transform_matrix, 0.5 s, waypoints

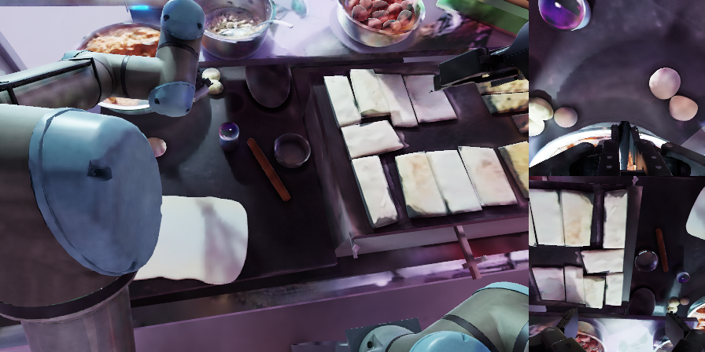R 376 -362 713, 45 1 -89, -2 100 0, 88. L 693 93 359, 28 20 -94, -57 82 1, 13. Camera 89 2 1056, 43 -14 -89, -15 -99 8
right matrix: -0.890 -0.025 0.455 0.376 -0.022 1.000 0.012 -0.362 -0.455 0.001 -0.891 0.713; gripper: 0.088
left matrix: -0.770 -0.575 0.277 0.693 -0.538 0.818 0.202 0.093 -0.342 0.006 -0.940 0.359; gripper: 0.013

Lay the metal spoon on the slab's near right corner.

left matrix: -0.948 0.120 0.295 0.500 0.118 0.993 -0.024 -0.074 -0.295 0.012 -0.955 0.309; gripper: 0.000
